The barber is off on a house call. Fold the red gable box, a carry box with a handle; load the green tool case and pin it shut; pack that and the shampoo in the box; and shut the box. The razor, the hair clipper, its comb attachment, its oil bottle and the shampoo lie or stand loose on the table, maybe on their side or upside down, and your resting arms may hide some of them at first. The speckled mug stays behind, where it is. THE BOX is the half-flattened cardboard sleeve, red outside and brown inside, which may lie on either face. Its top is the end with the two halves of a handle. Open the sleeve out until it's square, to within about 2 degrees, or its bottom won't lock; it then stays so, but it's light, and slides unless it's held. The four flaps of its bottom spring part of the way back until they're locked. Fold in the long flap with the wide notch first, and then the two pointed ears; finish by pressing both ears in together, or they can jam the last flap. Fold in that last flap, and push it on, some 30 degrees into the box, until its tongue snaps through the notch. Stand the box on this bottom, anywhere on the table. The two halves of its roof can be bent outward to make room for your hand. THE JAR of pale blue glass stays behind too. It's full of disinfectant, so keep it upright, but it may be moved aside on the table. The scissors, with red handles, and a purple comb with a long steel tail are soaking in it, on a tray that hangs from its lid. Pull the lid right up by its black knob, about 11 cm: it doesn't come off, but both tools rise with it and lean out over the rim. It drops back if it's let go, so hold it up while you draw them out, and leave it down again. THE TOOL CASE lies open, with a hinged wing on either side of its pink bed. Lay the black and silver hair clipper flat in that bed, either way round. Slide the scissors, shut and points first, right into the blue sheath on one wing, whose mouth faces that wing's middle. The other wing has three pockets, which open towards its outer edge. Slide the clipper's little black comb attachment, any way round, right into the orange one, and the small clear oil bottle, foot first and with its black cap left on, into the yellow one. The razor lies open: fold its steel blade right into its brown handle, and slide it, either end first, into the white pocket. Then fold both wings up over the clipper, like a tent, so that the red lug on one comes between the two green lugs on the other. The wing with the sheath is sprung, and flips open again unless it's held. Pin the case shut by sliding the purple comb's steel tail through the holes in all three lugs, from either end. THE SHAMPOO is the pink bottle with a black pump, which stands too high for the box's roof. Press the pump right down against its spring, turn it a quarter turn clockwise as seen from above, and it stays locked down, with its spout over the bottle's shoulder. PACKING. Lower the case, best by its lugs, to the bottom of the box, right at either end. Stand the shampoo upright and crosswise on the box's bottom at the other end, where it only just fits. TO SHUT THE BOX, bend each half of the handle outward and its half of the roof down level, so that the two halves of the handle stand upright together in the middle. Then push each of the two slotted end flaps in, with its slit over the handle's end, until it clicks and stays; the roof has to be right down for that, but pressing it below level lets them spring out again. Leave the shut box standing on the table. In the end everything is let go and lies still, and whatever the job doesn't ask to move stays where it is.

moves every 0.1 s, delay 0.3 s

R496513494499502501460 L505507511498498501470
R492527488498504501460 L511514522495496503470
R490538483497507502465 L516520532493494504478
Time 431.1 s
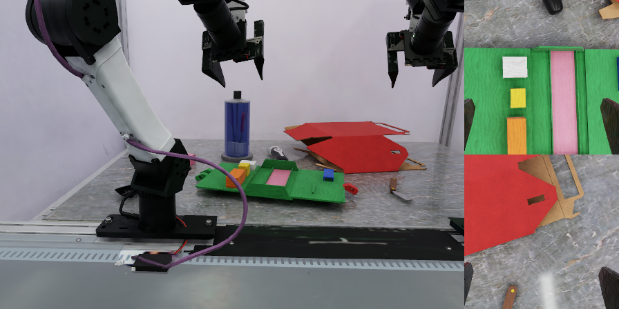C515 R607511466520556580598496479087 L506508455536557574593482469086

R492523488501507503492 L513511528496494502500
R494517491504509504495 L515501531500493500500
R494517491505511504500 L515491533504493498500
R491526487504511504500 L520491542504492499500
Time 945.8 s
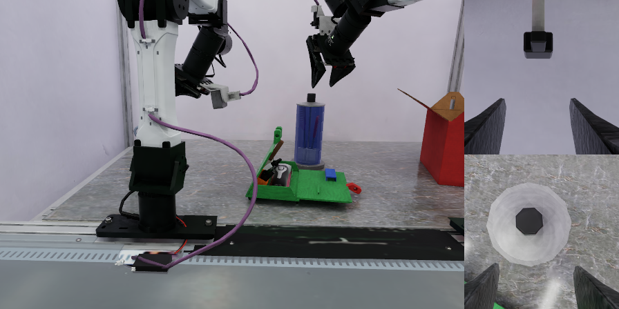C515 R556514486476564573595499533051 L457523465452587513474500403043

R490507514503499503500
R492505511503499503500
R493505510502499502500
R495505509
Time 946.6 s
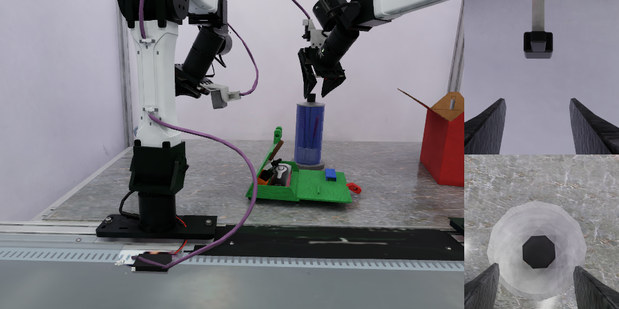C515 R553521490476564573595498532051 L457523465452587513474500403043

R497503509502499502500
R498502507
R499500506
R499500505
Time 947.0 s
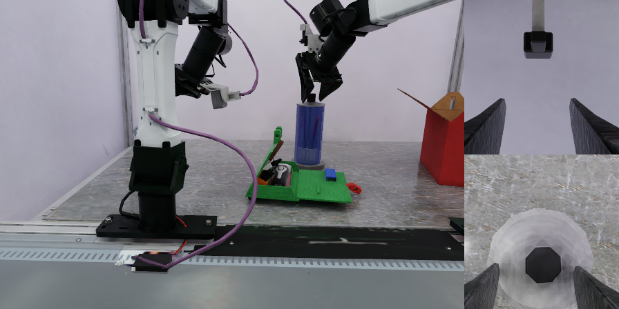C515 R552524492476564573595498532051 L457523465452587513474500403043

R499500504
R499501504
R499501503
R500502502
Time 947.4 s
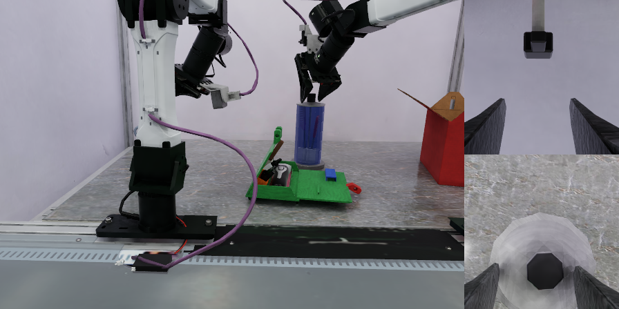C515 R551524492476564573595499532051 L457523465452587513474500403043

R502502501
R503503501
R503504500
R503504499
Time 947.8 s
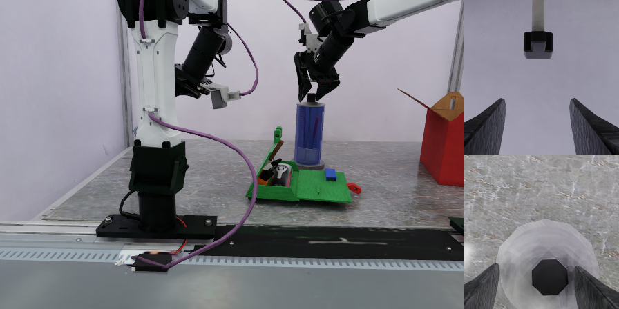C515 R550523493474562574594500533051 L457523465452587513474500403043

R502504499
R501504498
R501504498
R501503499
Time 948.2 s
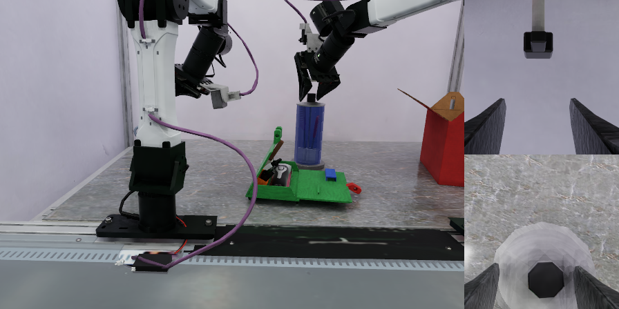C515 R551523494474562574594500534051 L457523465452587513474500403043

R501502499
hold
R501501499500500500460
R500500499500500500460
R500501498499500500462
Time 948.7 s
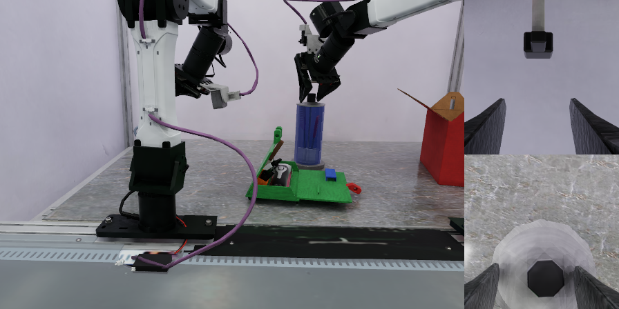C515 R551524493474563574594500534051 L457523465452587513474500403043

R498503496498499500479
R499503496498500500479
R499503496498500500479
R498503496
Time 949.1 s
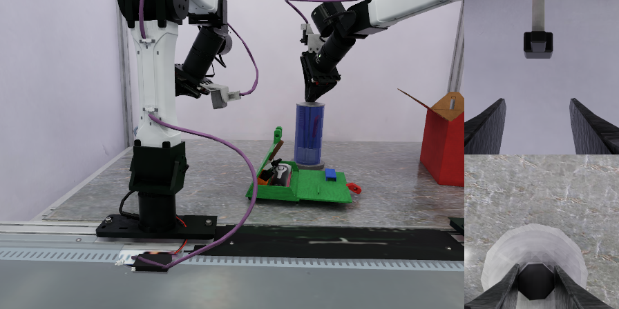C515 R552523495475561575595499533023 L457523465452587513474500403043

R498503496
R498503496
R499503496
R499503496
R499503496
R499503496
R499503496
R498493496 L505493500504499494491
R498483496 L510487500508498489491
R498473496 L516486500514497483493
R499464496 L520484501519496479500
R499456497 L522486500521495477500
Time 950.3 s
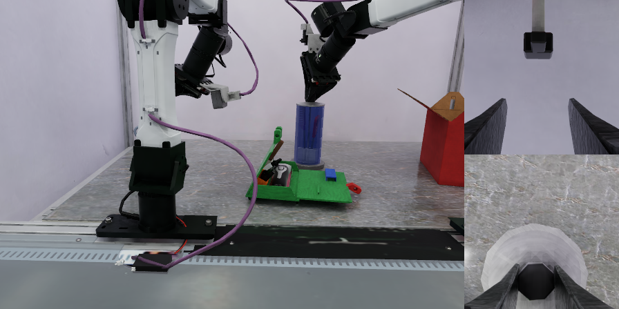C515 R552523494475562574595500532023 L458523465453587513474500403036

R500453497 L524491501521495476500
R499453497 L525498502519495475500
R500455497 L526501502518495475500
R499455497 L527500504519495474500
